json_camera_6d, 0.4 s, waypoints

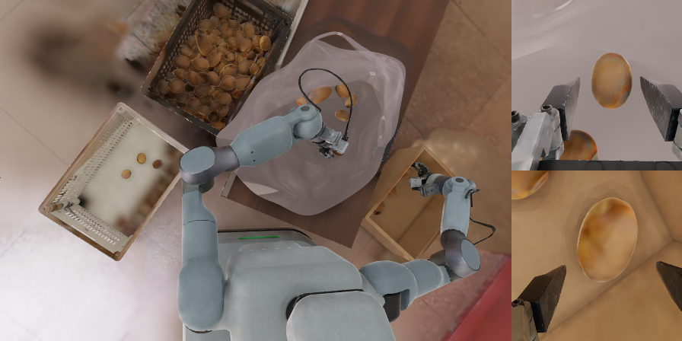R 712 9 1522, -14 -23 96, -23 -94 -26, 78. L 307 -77 1242, 52 23 82, -45 89 3, 50. Camera 1468, 15 1 -99
{"right": {"position": [0.712, 0.009, 1.522], "rotation": [-0.964, 0.253, -0.079, -0.226, -0.940, -0.257], "gripper": 0.078}, "left": {"position": [0.307, -0.077, 1.242], "rotation": [0.725, 0.384, -0.572, -0.448, 0.893, 0.032], "gripper": 0.050}}

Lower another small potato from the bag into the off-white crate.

{"right": {"position": [0.720, 0.013, 1.441], "rotation": [-0.960, 0.271, -0.077, -0.245, -0.939, -0.242], "gripper": 0.079}, "left": {"position": [0.310, -0.075, 1.248], "rotation": [0.726, 0.384, -0.571, -0.448, 0.893, 0.031], "gripper": 0.000}}
